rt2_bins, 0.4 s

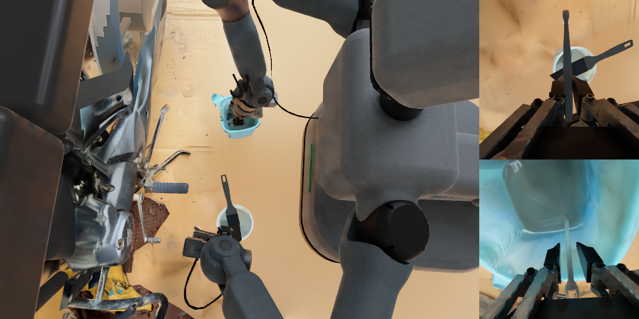R 316 -171 108, 31 4 -95, -17 98 -1, 23. L 299 238 284, 5 -16 -99, -11 -98 16, 10. Camera 253 251 1383, 1 -22 -98, -100 -7 0

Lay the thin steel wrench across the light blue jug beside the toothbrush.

0 128 128 127 127 127 127 255 128 128 128 128 128 128 255
